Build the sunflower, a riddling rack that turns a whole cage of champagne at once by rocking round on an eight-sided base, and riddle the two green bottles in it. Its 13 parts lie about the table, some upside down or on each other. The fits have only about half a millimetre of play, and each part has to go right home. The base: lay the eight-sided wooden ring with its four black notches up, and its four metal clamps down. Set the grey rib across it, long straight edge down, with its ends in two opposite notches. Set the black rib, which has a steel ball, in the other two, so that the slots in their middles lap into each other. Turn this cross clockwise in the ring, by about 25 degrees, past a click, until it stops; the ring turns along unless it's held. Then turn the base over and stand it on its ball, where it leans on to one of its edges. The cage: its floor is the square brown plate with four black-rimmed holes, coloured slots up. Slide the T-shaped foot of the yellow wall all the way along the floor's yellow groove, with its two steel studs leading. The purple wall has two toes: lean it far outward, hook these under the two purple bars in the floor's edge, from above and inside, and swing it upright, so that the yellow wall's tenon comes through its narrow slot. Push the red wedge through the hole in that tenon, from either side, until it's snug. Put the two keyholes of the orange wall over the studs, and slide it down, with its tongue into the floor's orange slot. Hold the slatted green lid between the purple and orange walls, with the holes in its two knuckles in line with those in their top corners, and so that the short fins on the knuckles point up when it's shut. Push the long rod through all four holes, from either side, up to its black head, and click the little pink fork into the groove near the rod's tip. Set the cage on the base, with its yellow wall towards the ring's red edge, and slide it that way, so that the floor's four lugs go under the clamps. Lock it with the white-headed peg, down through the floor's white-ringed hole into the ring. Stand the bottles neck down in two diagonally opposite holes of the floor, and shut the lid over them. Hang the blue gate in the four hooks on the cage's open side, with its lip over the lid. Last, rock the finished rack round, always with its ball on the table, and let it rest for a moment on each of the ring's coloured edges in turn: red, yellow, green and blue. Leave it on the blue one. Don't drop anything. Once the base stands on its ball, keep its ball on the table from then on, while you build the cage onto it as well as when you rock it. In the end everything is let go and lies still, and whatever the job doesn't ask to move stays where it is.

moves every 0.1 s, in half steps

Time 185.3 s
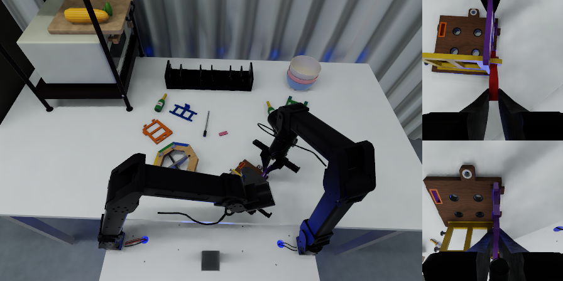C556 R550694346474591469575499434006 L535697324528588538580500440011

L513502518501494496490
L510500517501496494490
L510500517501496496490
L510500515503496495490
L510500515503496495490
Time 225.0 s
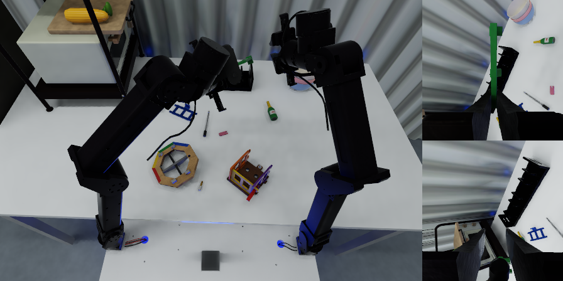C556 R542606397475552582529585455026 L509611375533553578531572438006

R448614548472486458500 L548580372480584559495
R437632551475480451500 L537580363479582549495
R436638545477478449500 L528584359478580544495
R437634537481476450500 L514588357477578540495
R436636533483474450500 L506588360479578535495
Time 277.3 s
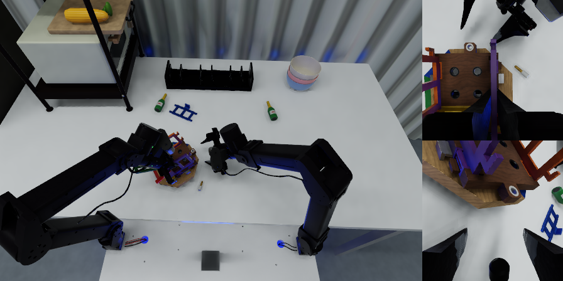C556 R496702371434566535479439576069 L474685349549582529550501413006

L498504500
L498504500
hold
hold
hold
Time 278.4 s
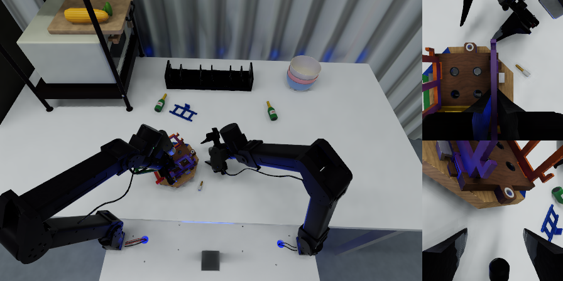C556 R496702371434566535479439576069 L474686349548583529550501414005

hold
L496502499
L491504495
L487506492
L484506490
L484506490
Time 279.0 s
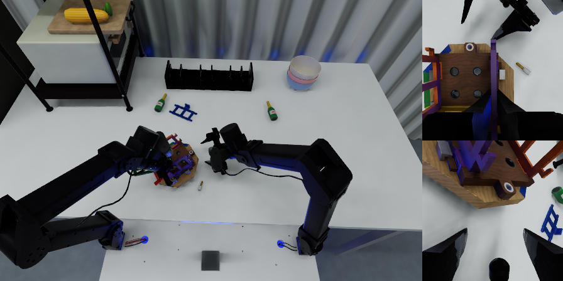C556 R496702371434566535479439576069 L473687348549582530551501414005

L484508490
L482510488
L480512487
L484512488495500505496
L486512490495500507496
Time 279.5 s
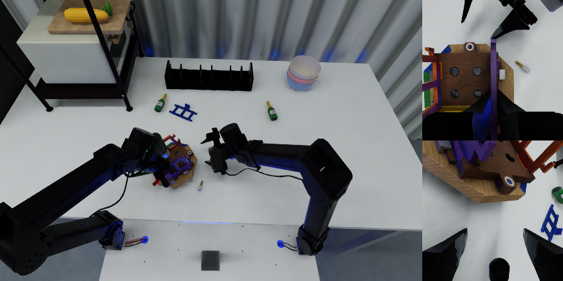C556 R496702371434566535479439576069 L471686347551580530550501413005

L489512492495500507496
L489512492495500507496
L489512492495500507496
L489512492495500507496
L489512492495498505496
L489510493495498505496
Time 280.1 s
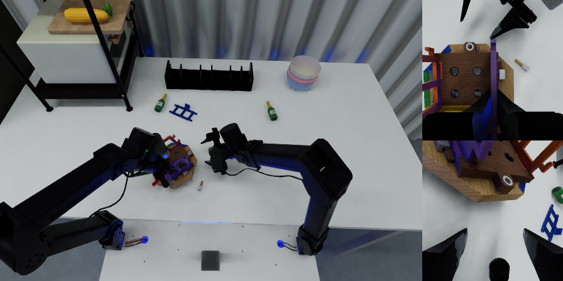C556 R496702371434566535479439576069 L471686347551581530549501413005

L491510495
L493508495
L495506497
L495506497
L495506497
L495506497
L495506497
L495506497
L495504497
L496504499
L496504499
L498504498
L498502498
hold
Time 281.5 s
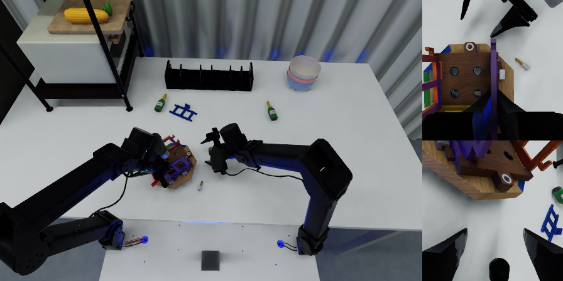C556 R496702371434566535479439576069 L470687347550581530550501413005

hold
hold
hold
R489488508491502493460 L500500500500500500518
R476474514480504489460 L500498500500500500518
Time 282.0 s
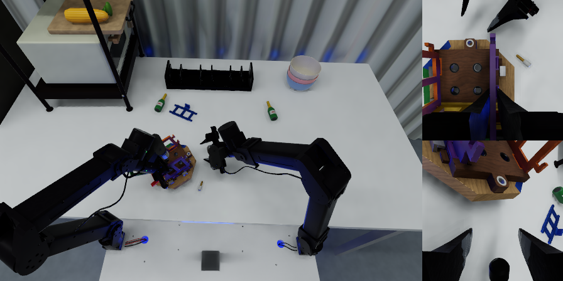C556 R494700373435568533478442578047 L469688346547584528551501414014

R473466510474506486460 L504492501499500496514
R482472499469508482469 L515480508505502491500
R490480489465510479482 L506464501505502491500
R494482485464510477495 L497450496505504491500
R500496484469510478500 L499442496507504489500
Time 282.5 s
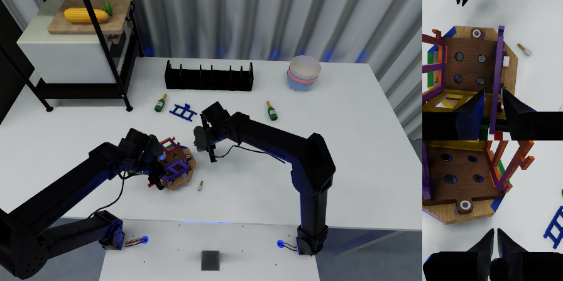C556 R488691373445581519477463590005 L464686344542586527553501415022

R504506483475508481500 L506448499508506487500
R506512485480508485500 L512454500508508485500
R505508489486506488500 L514458502506508485500
R503506492488504490500 L517458504508508485500
R503504495493504491500 L519464507508508485500
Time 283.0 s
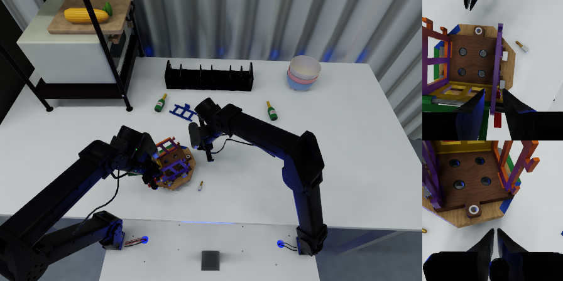C556 R488692371453588510478477595005 L461682342542587527553500415022

R503506492488504490500 L523468509508508485500
R502508488486506486500 L526472510508506487500
R504512483481506482500 L526472510510506486500
R506512485486506486500 L524474513510506486500
R509510491491504491500 L524474513510506486500
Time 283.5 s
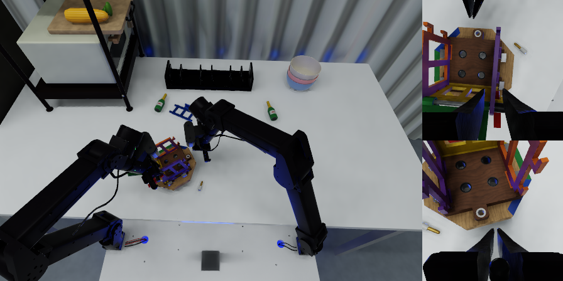C556 R487693368461592502481489597005 L462680342544585527552500415022

R506504497 L520480509506504487500
R504502501 L513486506505504491500
R504504501 L507492503
R504504499 L502496502
R504504501
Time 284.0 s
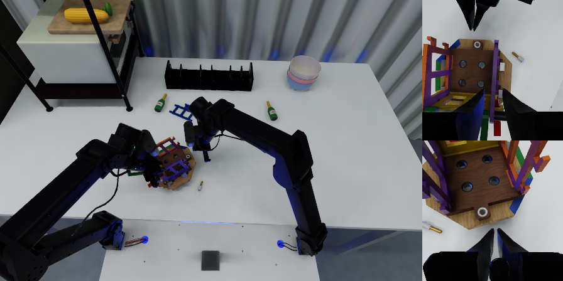C556 R488693368461592502481490598005 L464678343549583529550500414022

R502504502
R502502502
hold
hold
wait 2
R495506491502504502500
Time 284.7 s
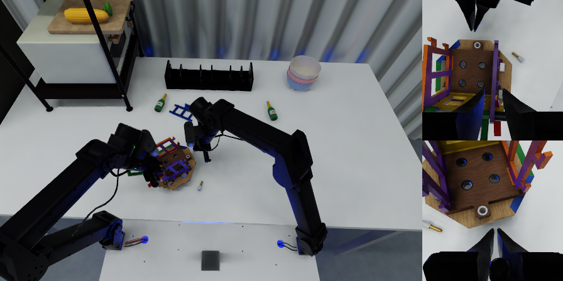C556 R488694368462593502481491598005 L464678343549582529550500413022

R492512483500510502500
R490508483500508502500
R486500488501506504500
R487500492503506504500
R485502492
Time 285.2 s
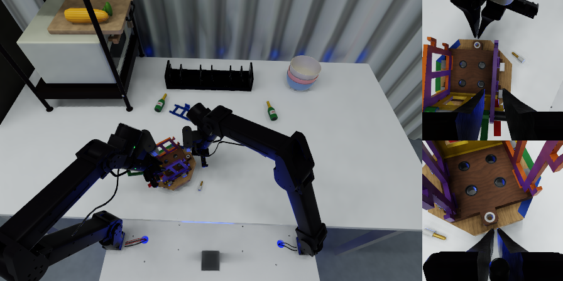C556 R486696365462592504486490599005 L464678343549582528550500413022

R485500492
R487500494
R485502494
R483502492
R478502489
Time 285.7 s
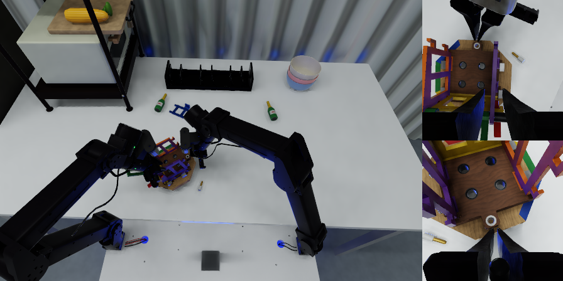C556 R485696365463593506487489599005 L464678343549582528550500413022

R480502491
R484502490
R487500492
R487500492
R489500492
R489500492
R489500493
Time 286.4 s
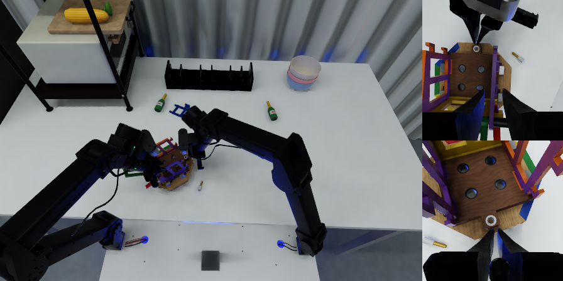C556 R483696364462592506487489599004 L464678343549582528550500413022

R493500495
R495500495
R497500496
hold
hold
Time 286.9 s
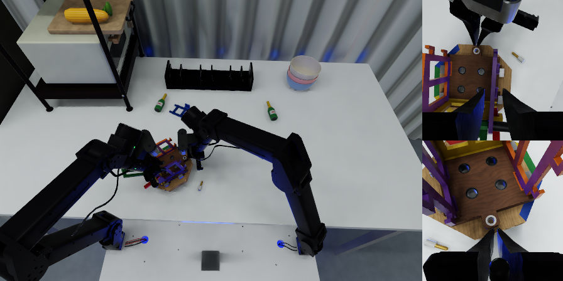C556 R483696363461592505487489599004 L464678343549582528550500413022

hold
hold
hold
R502496502 L480472499502500502487
R504492501500502498500 L459444496503500504487
R504492501 L436410475505498503492
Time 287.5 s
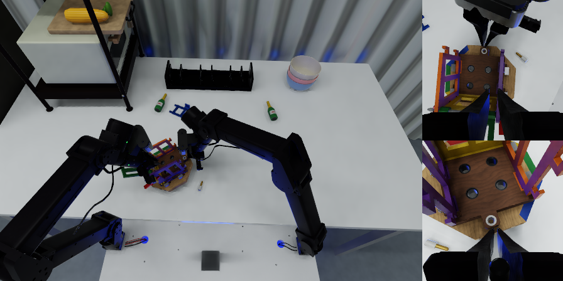C556 R483696363461592504487490599004 L459671343548582532552503415010

R504494501 L423398452502498502500
R505496503 L422416436487476494500
R505498503 L429444429472454488500
R505498503 L443486443459434480500
R505500503 L456510462454424472500
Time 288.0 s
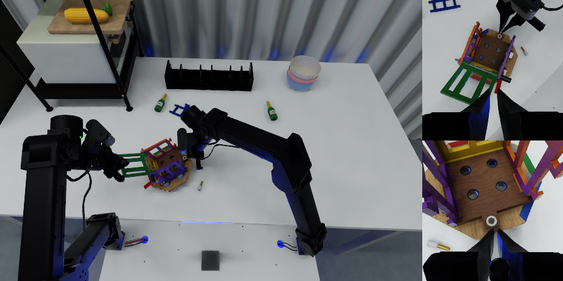C556 R482695363461592504487490599004 L442656333542583537577489438009

R505500503 L464526477453418468500
R505500503 L467530484453416466500
R505502503 L470532486453414466500
R503500504 L472536488455414466500
L474538488455414466500
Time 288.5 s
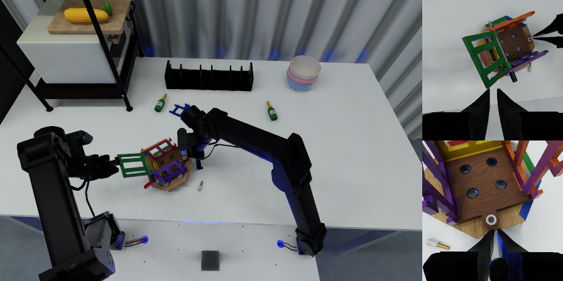C556 R483695363462592505487490599004 L433663331538586535590457507009

L474538488456412464500
L476540487456412462500
L478540489458412461500
L480540491458414461500
L479542493458414461500
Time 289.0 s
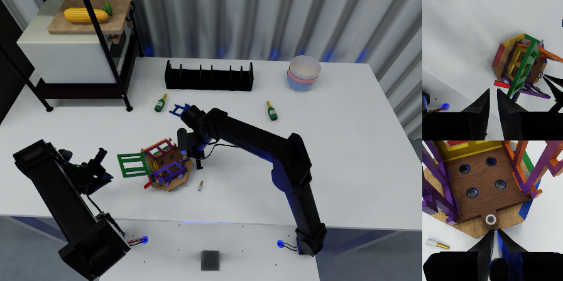C556 R483695363462592505487490599004 L427673329540585533546450573009

L481546495458414461500
L481548497460412459500
L485556508460414459500
L488566516458414458500
L508584541462428459500
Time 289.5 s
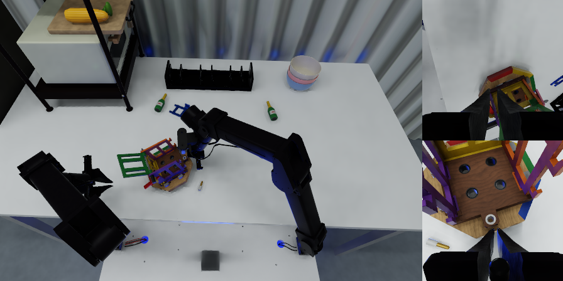C556 R483695363462592505487490599004 L424687331545582535477473593009

L525596561464440463500
L557590571475464467500
L577580572482480470500
L576556550488490475500
L561536532490492483500
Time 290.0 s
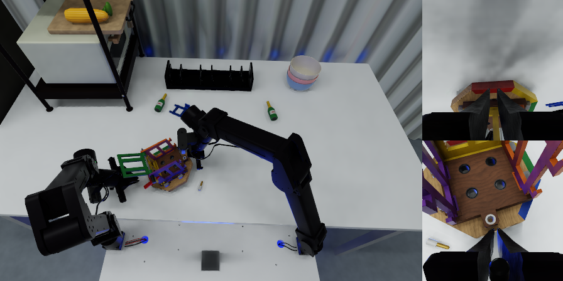C556 R483695363462592505487490599004 L439705344559575531457496590009

L532518514493494491500
L511508505493494497500
L500504498496496501500
L499504494
L499504492
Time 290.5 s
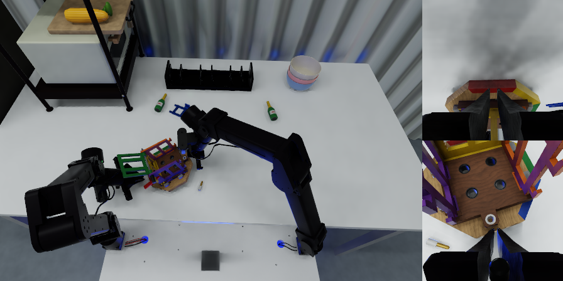C556 R483695363462592505487490599004 L442706346560573532455498589009

L499504494
L499504494
L499504496
L499502496
hold
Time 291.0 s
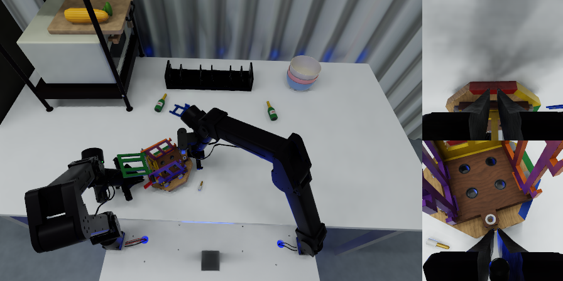C556 R483695363462592505487490599004 L442707345560574531455499589009

hold
hold
hold
L509512505
L515522508498500500500
L512518510
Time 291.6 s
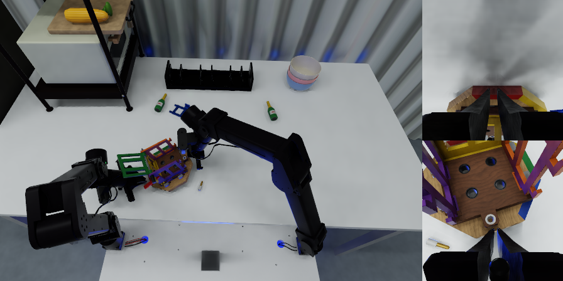C556 R483695363462592505487490599004 L444709345560575529455501590009

L508514513
L510514511
L507510507
L503504506
R498502498
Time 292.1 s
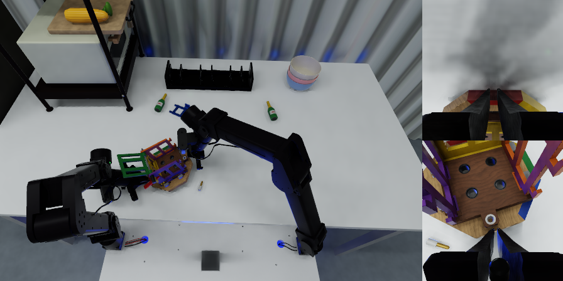C556 R483695363462592505487490599004 L445711347560575529455501589009

R493504497
R489504495
R487502494
R485502492
R482502490
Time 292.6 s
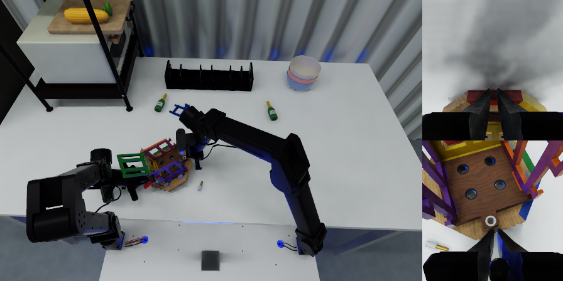C556 R482696363463593506489489599004 L445711347560575530455501589009

R480502489
R480504487
R482502484499496504500
R484502484497496505500
R484502484497496505500
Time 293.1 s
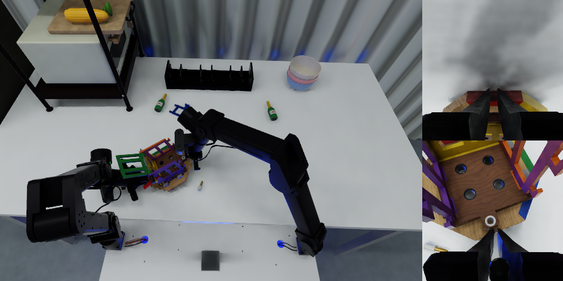C556 R481696364464593507489488599004 L445712347559575530455501589009

R484502484497496505500
R484502484497494505500
R484502484497494505500
R484502486497494505500
R486502486497496505500
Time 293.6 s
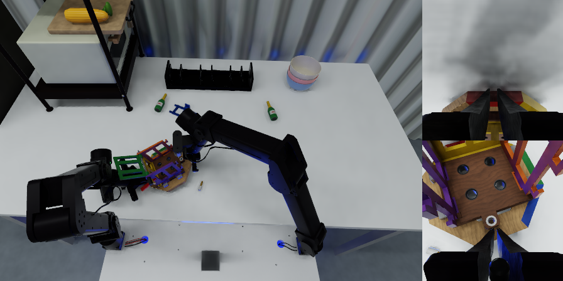C556 R480697362463593506488489599004 L445712347559575530455501589009

L502496500
L502496500
L502496500
L502498500
L502498500
R508494501 L495492497
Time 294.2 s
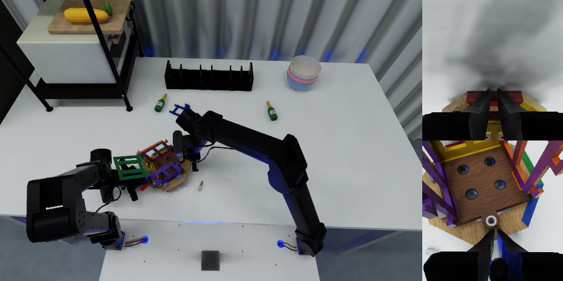C556 R479697362462592505488489599004 L444712346559575530454501589009

R517488506 L487486492
R525472507 L478474487
R532458510503500495500 L469468484
R536440501514488486520 L473486484497502507500
R537432491523474477520 L486504484493502507500
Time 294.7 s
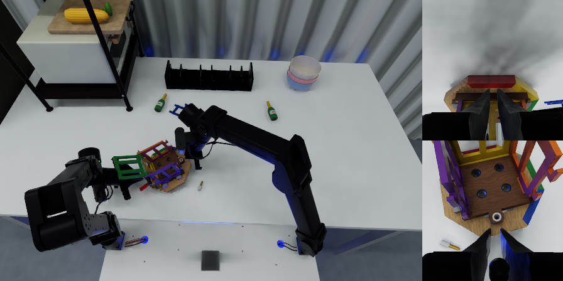C556 R481689358461592500480491598017 L441705346562572532455500589009

R538466468535452465512 L492512489493500507500
R540504452540436456500 L491510493495500507500
R546530451543428449500 L489510493495500509500
R549532459543426449500 L489512493495498509500
R550524469541424450500 L489510495497498507500
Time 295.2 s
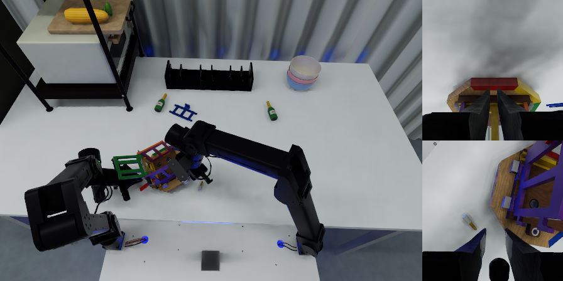C556 R485691343484598508429483569023 L441706345561573530455500589009

R550520471539424450500 L493506497
R553528476537426450500 L496504499
R550532481536426453500
R536536501528452468500
R525538517520476483500
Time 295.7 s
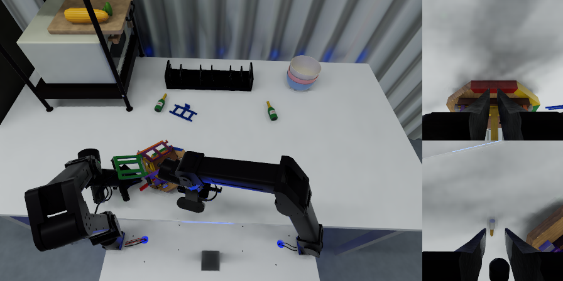C556 R491701333503598521402498521023 L440706344560574530455500589009

R518518528515494492500
R516500530513500494500
R516490528513502494500
R518490528513502492500
R518490528513502492500
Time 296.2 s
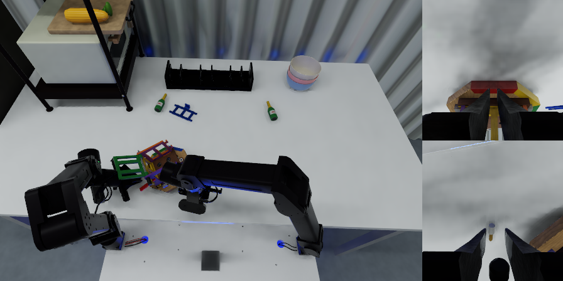C556 R491704333502597523402498519023 L440706344560574530455500589009

R518490526513502492500
R515490520509502493500
R510492513505502495500
R505496507
hold
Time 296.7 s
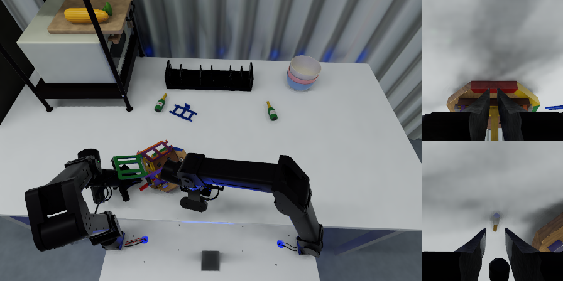C556 R493703336506596527402500520023 L440706344560574530455500589009

hold
hold
R501516504500502500500
R499528508500504500500
R497532508
R497530508500504500500
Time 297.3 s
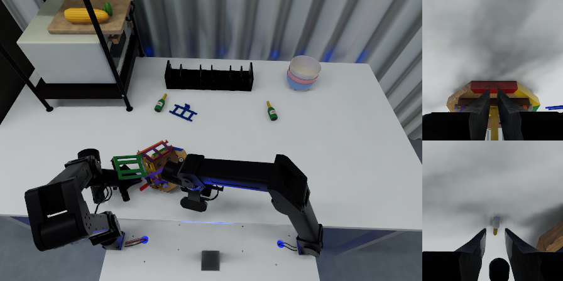C556 R493706337506596527402501521023 L440706344560574530455500589009

R499526506
R499524506
R499520504500504500500
R499520504
R501520504
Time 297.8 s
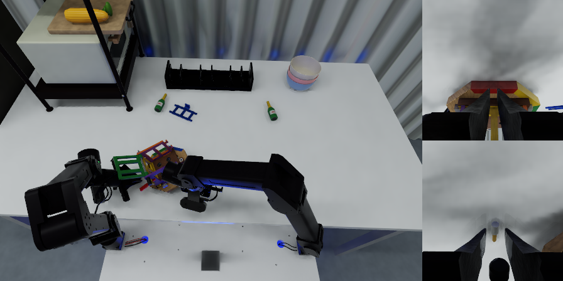C556 R493710338507596527403500523023 L440706344560574530455500589009

R501520504
R501518504
R500512502
R500508502
R500506500
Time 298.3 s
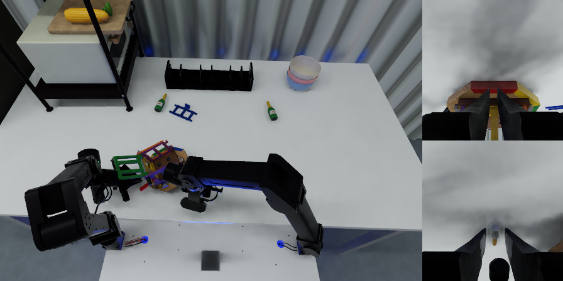C556 R493712339507596527403500523023 L440706344560574530455500589009

R500506500
R500506500
R500506500
R500504500
hold
R500502500500500500477
R500502500500500500477
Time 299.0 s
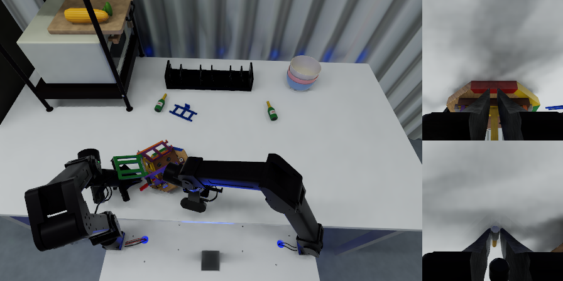C556 R493712339507596527403500523011 L440706344560574530455500589009

R500500500500500502489
R500500500500500500492
R500500500498500500492
R500500500498500500492
hold
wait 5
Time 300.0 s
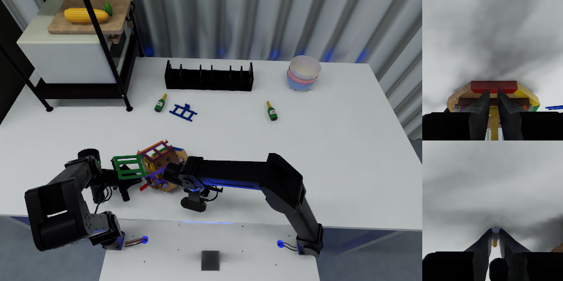C556 R493712339507596527403500524009 L440706344560574530455500589009

R504478497 L471486492503498508540
R507456495 L441472484506498515540
R524434486 L417446455508500525540
R539424478 L409426430506504529529
R550424471492516515492 L433398425510512527517
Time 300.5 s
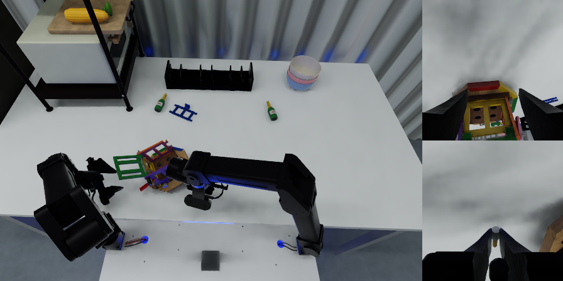C556 R498701336505597525403499525009 L422694338545581538452486586066

R552428464482532529492 L460380431515518522506
R516444482470550547492 L489364477527524516500
R480460501463562556492 L503358518534528511500
R452464517458564560492 L516360558541528504500
R441456525457564565492 L527366575542528500500
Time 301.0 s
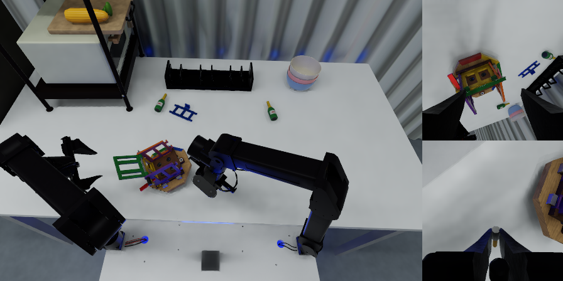C556 R499690335476597503426479564009 L418663340543575550471459587069

R436440535453560567492 L548374584541528490500
R435428543451556568492 L560378584538526482500
R437418557447552568492 L588400578524524466500
R435408566446546572492 L609420571510522456500
R420452576458532557492 L624476551480512446500
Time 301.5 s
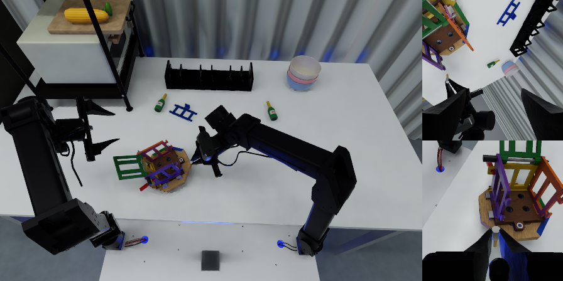C556 R486677348430571489471486595009 L438641357568554550479449584069

R406498578469518541492 L626520535458504443500
R421534556485508522492 L615554510442498450500
R445538538496504513492 L607560497439494456500
R471528522503502508492 L579546491451494469500
R488526514505502505492 L557528492464496477500
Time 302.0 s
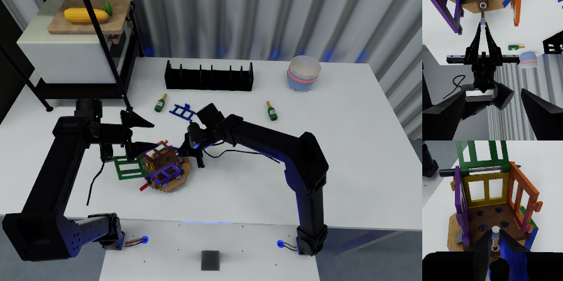C556 R474686358422561486478494597009 L462654357584546529470495595069

R497512507505500503492 L530508498482498488500
R497502505 L512498500493498493500
R497494505 L504494501
R495494505 L502496500
R494494503 L502494500
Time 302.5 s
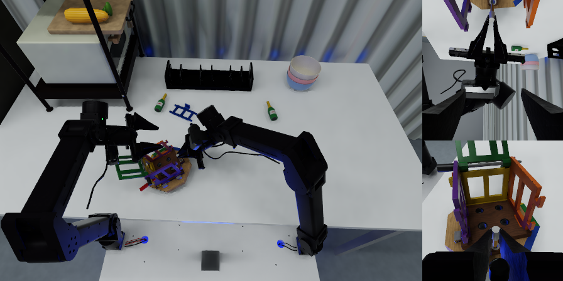C556 R474688358422561486478494597009 L464655356585544528468502595069

R497494505 L502494500
R496494503 L502496500
R498496502 L502496500
hold
hold
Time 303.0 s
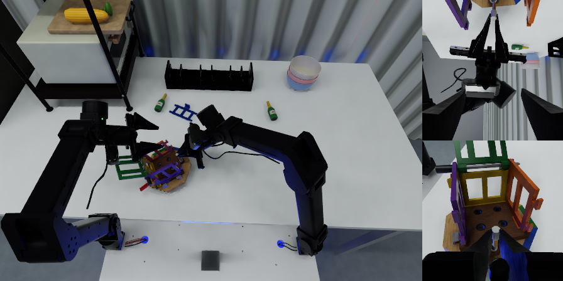C556 R473687359421560487478493597009 L465654356586544527469502595069

hold
R498502498502504498492
R495504495501508494492
R495504495501506494492
R498500498
hold
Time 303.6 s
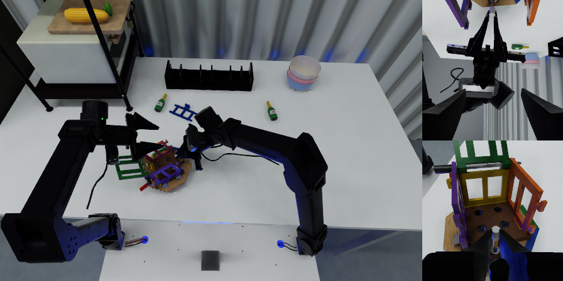C556 R472688358422562489480492598009 L465654356586544527469502595069

hold
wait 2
R503498504
R502496502498502502492
R502496502
hold
